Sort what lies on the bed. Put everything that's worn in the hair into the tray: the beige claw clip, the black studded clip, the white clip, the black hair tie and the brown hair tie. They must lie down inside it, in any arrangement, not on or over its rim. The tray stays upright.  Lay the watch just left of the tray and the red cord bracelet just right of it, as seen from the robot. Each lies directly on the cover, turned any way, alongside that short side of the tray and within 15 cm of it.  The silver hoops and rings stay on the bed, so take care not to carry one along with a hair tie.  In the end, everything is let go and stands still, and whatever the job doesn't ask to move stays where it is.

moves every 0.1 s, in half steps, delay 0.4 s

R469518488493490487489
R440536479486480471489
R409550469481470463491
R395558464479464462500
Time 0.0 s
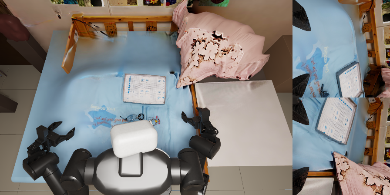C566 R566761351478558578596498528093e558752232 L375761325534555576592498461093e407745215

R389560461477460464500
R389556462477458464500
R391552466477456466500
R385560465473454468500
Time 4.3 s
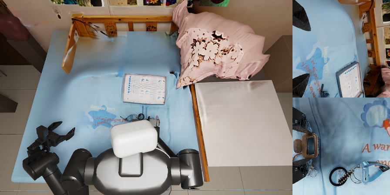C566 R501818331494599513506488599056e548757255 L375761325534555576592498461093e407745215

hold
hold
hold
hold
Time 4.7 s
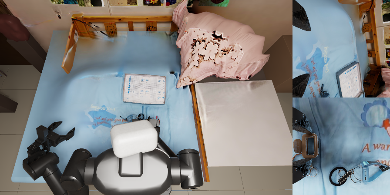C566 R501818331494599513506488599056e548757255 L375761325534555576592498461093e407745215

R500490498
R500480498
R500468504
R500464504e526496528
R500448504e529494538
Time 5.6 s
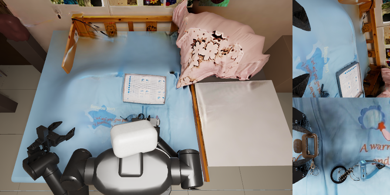C566 R501810330494599511507490599056e546757255 L375761325534555576592498461093e407745215

R504502500e510500501
hold
hold
hold
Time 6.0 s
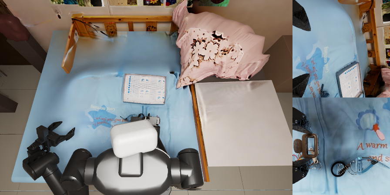C566 R500804331494599512507488599056e535757248 L375761325534555576592498461093e407745215

hold
R513494535502490498500
R522490571506478496500
R532486606508474495500e570496607
R538484623509470491500e588486630
R545478637513466487500
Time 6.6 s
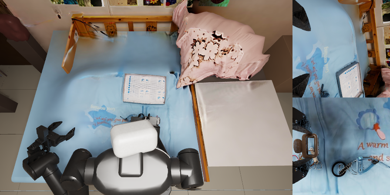C566 R501804333494599512502488599056e538757253 L375761325534555576592498461093e407745215

R536478632511464491500
R538480631509468491500
R540480633509470489500e553440614
R538478631509468489500e549428615
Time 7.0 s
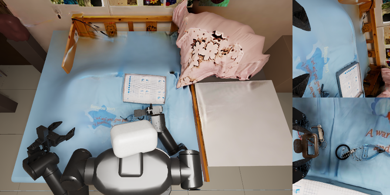C566 R506802355495599516479483596056e549754272 L375761325534555576592498461093e407745215

R546478631509466487500
R538494623507466487500
R537508619507466487500
R522528579505476492500
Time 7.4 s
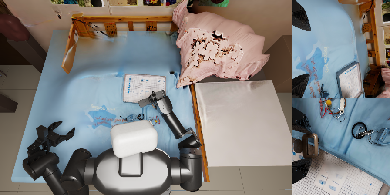C566 R512800378496598520458480588056e555746290 L375761325534555576592498461093e407745215

R513542541504486494500
R503546510500490496500
R500534502500494498500
R498516502
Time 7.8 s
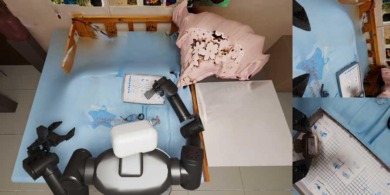C566 R520801404499597526434480573056e556732309 L375761325534555576592498461093e407745215

R498506498e504494504
R496498500
hold
R496498502
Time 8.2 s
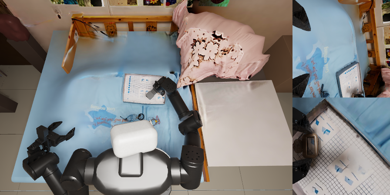C566 R521808405499597525430481569056e554729312 L375761325534555576592498461093e407745215

hold
hold
hold
R496500500
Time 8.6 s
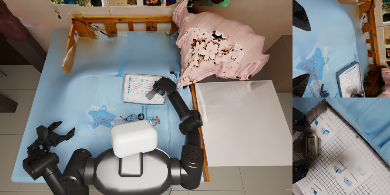C566 R520808405499597526430481569056e555728312 L375761325534555576592498461093e407745215

hold
hold
hold
R498500500500500500516
R500500500500500500516
R500500500500500500513
R502500500500500500505
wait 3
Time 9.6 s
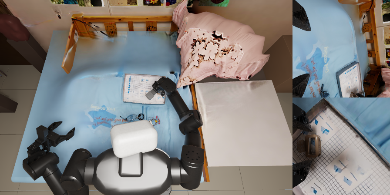C566 R520808405499597526430481569070e555728312 L375761325534555576592498461093e407745215

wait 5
R497464492500490498460
R495426484500482496460
R486434443499466492461
R476460400499452490480
R472500370499450490491
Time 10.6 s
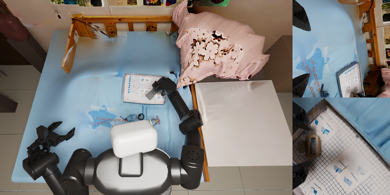C566 R520806404499597525428482567063e557728311 L375761325534555576592498461093e407745215

R472516368499452490500
R469524362497452490500
R470522366497452490500
R470522366497452490500
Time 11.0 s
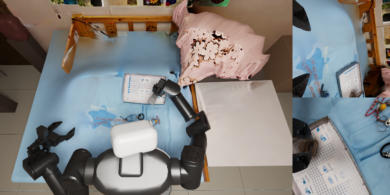C566 R516796387498597525411487543025e567730305 L375761325534555576592498461093e407745215

R470522366497452490500
R475536384499454490500
R476548402499454492500e513500485
R486550445498468494500e502498500
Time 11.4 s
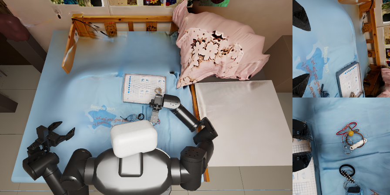C566 R509800360496597523401494509024e576734295 L375761325534555576592498461093e407745215

R495546486500482496500
R498526504502492498500
R500508500
hold
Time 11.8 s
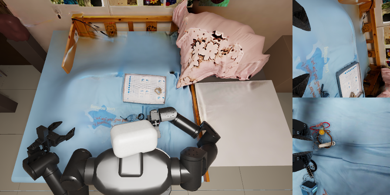C566 R505808340494598520402499478024e579735291 L375761325534555576592498461093e407745215

hold
R500504502
R502508504500496500500
R502510504498494500500
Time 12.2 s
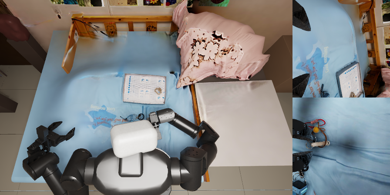C566 R505811340495598520403500475024e578735292 L375761325534555576592498461093e407745215

R504508506
R502508504500496498500
R502510502
R500510504502496500500
R502508504
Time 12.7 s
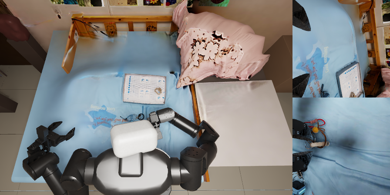C566 R505813341494598520404499472024e578735292 L375761325534555576592498461093e407745215

R504508502500498500500
R504510502
R504510504500498498500
R502508504
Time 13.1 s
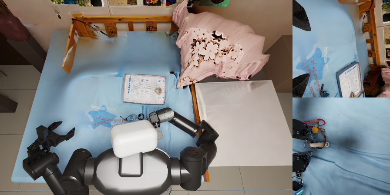C566 R505815341493598520405500470024e578735293 L375761325534555576592498461093e407745215

R498508504
R498510502
R498512502
R500510502
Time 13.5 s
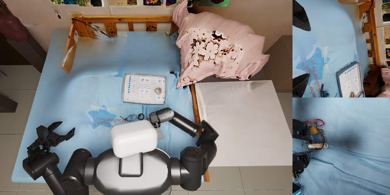C566 R506817342494598520405500468024e578735293 L375761325534555576592498461093e407745215

R500510500
R500510500
R498512500
R498508500
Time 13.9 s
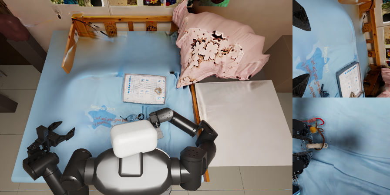C566 R506818342494598520405500468024e577735293 L375761325534555576592498461093e407745215

R500508498
R500510500
R500510500
R498506498
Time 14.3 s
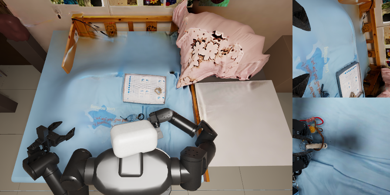C566 R505820343494598520405500468024e576735293 L375761325534555576592498461093e407745215

hold
hold
hold
hold
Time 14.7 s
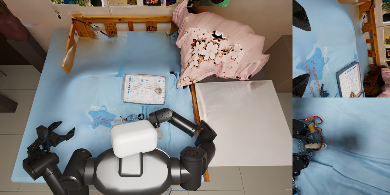C566 R505821343494598520405500468024e576736293 L375761325534555576592498461093e407745215

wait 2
R500500500500500500495
R502500500500500500495
R502500500500500500490
R500500500500500500490
R500500500500500500491
R500500500500500500493
R500500500500500500494
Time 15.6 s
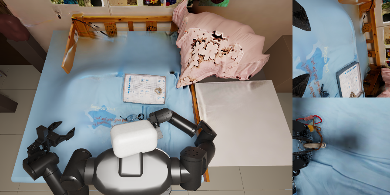C566 R505821343494598520405500468018e576736293 L375761325534555576592498461093e407745215

R500500500500500500495
R500500500500500500495
R500500500500500500505
hold
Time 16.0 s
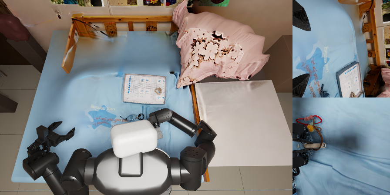C566 R505821343494598520405500468013e576736293 L375761325534555576592498461093e407745215

hold
hold
R497496512
R494490523
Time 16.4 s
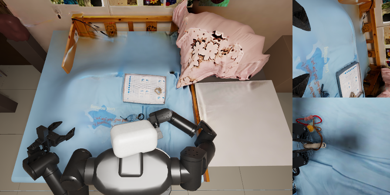C566 R505821343494598520405500468013e575736293 L375761325534555576592498461093e407745215

R494476525
R496466520
R497440514
R497416508
R499444508
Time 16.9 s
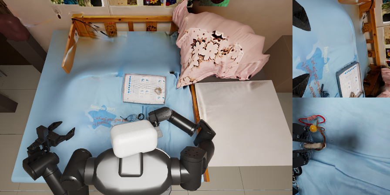C566 R504820345494598519405500468013e575735295 L375761325534555576592498461093e407745215

R501480508
R502498502
hold
hold
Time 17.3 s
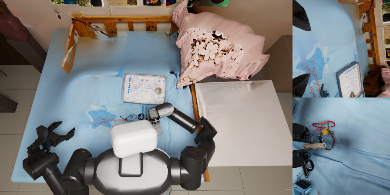C566 R504808347494598519405500468013e575733297 L375761325534555576592498461093e407745215

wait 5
R489494537502504502500
R476490574504508502500
R462484607508514503500
R457482622508516505500
R458482628508516505500
R458480630508516503500
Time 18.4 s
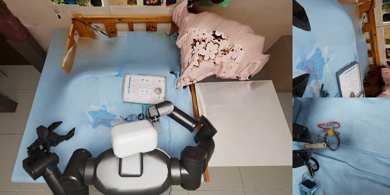C566 R502807354494598521404500471013e571731301 L375761325534555576592498461093e407745215

R458494626508516503500
R459506622508518505500
R476532578506514502500
R489548543504508500500
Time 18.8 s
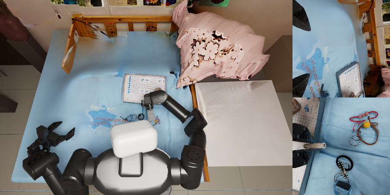C566 R493804379493596527402498482013e557727312 L375761325534555576592498461093e407745215

R499550512
R502536502
R500520500
R498508498
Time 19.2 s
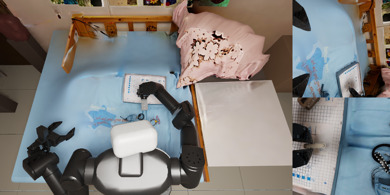C566 R487809397493594533401496491013e543721319 L375761325534555576592498461093e407745215

hold
hold
hold
R498502500500500502514
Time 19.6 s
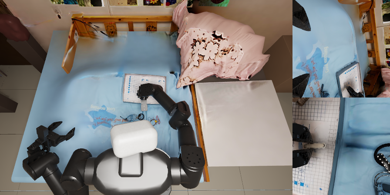C566 R487814397494594533400497491013e539721319 L375761325534555576592498461093e407745215

R498502500500500500513
R502502498500502500510
hold
hold
hold
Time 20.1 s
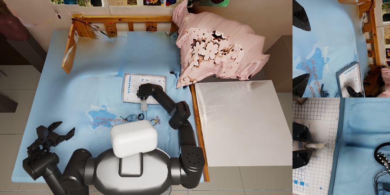C566 R487814397493594533400496491022e539721319 L375761325534555576592498461093e407745215

hold
hold
hold
hold
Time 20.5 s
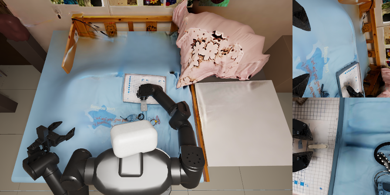C566 R487814397494594533400496492025e541722318 L375761325534555576592498461093e407745215

hold
R502466496496504500500
R505434492494510502500
R521428460490522507500
R540444421485532507500
R552482396481534510500
R550500390483532509500e583556427
R555510383482534505500e578546424
R553508384482532503500
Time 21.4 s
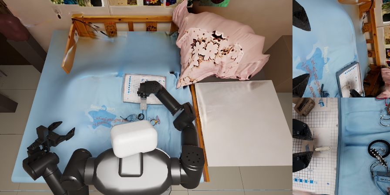C566 R493801388497597526401494509025e550726314 L375761325534555576592498461093e407745215

R553510386482532503500
R553510388482534501500
R545526402484532499500
R534540421486528499500e542502453
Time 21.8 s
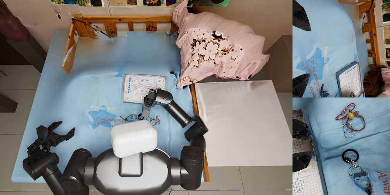C566 R503801369498599515406493532025e564736301 L375761325534555576592498461093e407745215

R521544454490520499500e531492482
R509542481494508498500
R500524496
R498508498
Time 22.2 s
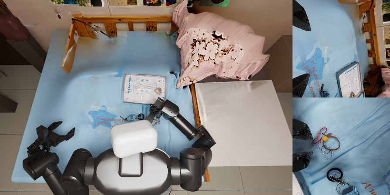C566 R514806346499600502418498558025e574741286 L375761325534555576592498461093e407745215

R496502500
R496502500
hold
hold
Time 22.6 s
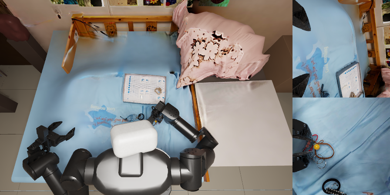C566 R516811344500600500421500561025e577741285 L375761325534555576592498461093e407745215

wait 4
R500502500502502500506
R500508500502502500506
R498512498
R500510498e507490510
R500508498e511488511
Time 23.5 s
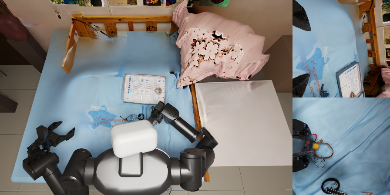C566 R515811344500600500421500561026e576741285 L375761325534555576592498461093e407745215

R504508502500502498500
R502510500
R500508500
R500508500
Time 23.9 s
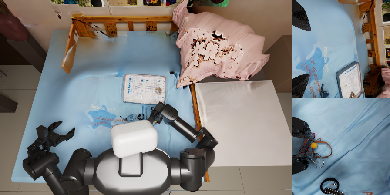C566 R515813344500600500421500561030e577740285 L375761325534555576592498461093e407745215

R500510500e509488509
R502512498e511488511
R506506502
R502508500
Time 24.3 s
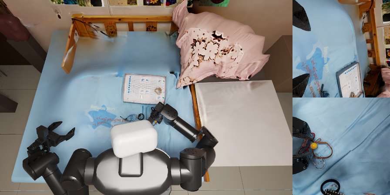C566 R515815344500600500422500562030e577739286 L375761325534555576592498461093e407745215

R502510502
R500510500
R500510500
R500510500e505492508
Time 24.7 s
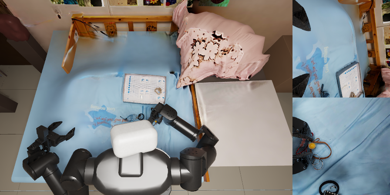C566 R515817344500600500422500562030e578738287 L375761325534555576592498461093e407745215

R502508498e507490508
R506502502
hold
hold
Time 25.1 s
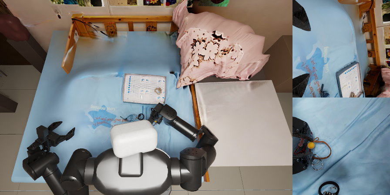C566 R514819344500600500422500562030e578738288 L375761325534555576592498461093e407745215

hold
hold
hold
hold
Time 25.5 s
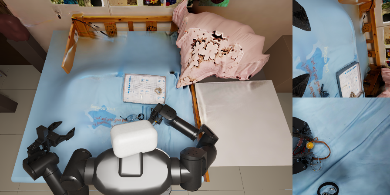C566 R515819344500600500422500562030e578737288 L375761325534555576592498461093e407745215

R500500500500500500495
R500500500500500500495
R500500500500500500492
R500500500500500500492
R500500500500500500492
R500500500500500500492
R500500500500500500492
R500500500500500500492
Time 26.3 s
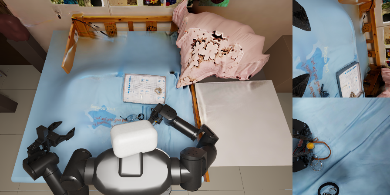C566 R515819344500600500422500562022e578737288 L375761325534555576592498461093e407745215

R500500500500500500495
R500500500500500500495
R500500500500500500506
hold
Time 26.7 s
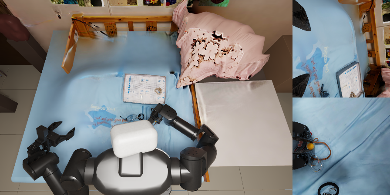C566 R515819344500600500422500562017e578737288 L375761325534555576592498461093e407745215

hold
hold
R502490494
R505482490
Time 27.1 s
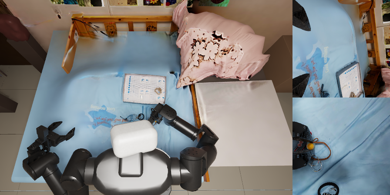C566 R515819344500600500422500562017e578737288 L375761325534555576592498461093e407745215

R507484483
R508488479
R508490475
R510490475
R509482481e522484496
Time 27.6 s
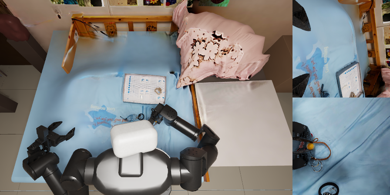C566 R516817343500600500422500562017e580737287 L375761325534555576592498461093e407745215

R505476488e520482502
R502456498
R500442498
R498460504
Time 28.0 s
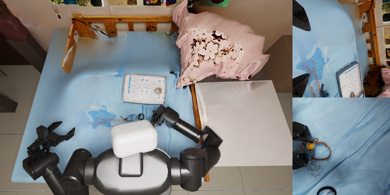C566 R518814338500600500422500563017e583735285 L375761325534555576592498461093e407745215

R498486504
hold
hold
hold
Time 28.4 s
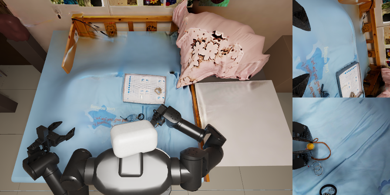C566 R518806338500600500422500562017e586733286 L375761325534555576592498461093e407745215

hold
R491496535504490502500
R483492569508480501500
R476488606512474499500
R471490621514470499500
R470488629516468499500
R474488628514468497500
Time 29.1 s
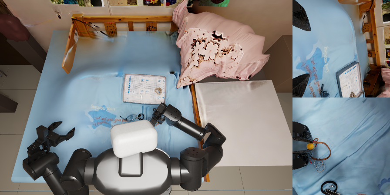C566 R516805344499600503417498556017e583731291 L375761325534555576592498461093e407745215

R474486630514468495500
R474484630516468495500
R476500624515468493500
R479518618515470493500
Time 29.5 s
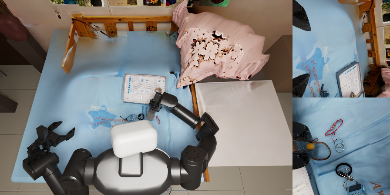C566 R510803368498599512406494533017e573726305 L375761325534555576592498461093e407745215

R490536575510478493500
R501546538506488494500
R505544512504492496500
R502534500502494496500
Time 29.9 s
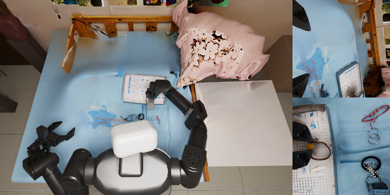C566 R503804394496597523400494508017e557718318 L375761325534555576592498461093e407745215

R502520498
R498508498
hold
hold
